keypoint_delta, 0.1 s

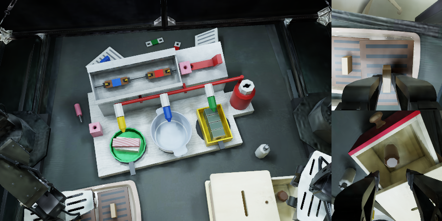R 283 676 97, 0 100 1, -44 1 -90, 36. L -240 732 56, 5 99 -13, -97 2 -24, 12. Camera 805, -2 91 42, 100 2 0

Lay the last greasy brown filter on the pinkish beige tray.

R500500500498501496502500504 L498512498506499504484500497
